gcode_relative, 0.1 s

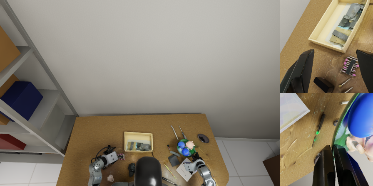R 246 -312 120, 71 5 -70, 63 39 67, 2. L 214 203 188, 65 -52 -56, -76 -49 -43, 53. Camera -64 45 1123, 64 3 -76, 6 -100 1

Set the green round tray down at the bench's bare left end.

T1 G91 G1 X3.7 Y10.4 Z0.0 A0.1 B-0.1 C1.1 S0.0
T2 G91 G1 X3.8 Y-5.4 Z0.3 A1.6 B-1.0 C-2.2 S46.2
